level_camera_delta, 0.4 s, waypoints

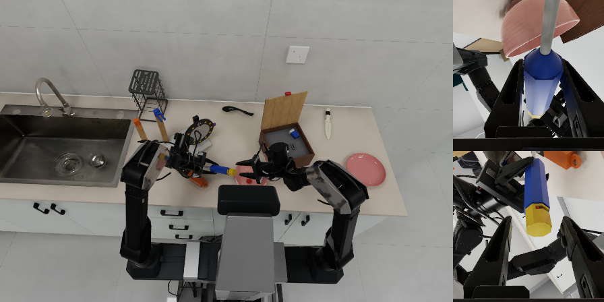R 68 874 464, -85 46 25, 30 82 -48, 43. L -35 933 499, 83 55 6, 21 -42 88, 29. Camera 1051, 1 85 53, 100 -2 0

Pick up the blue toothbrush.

R502483474509521487501 L500500500500500500471
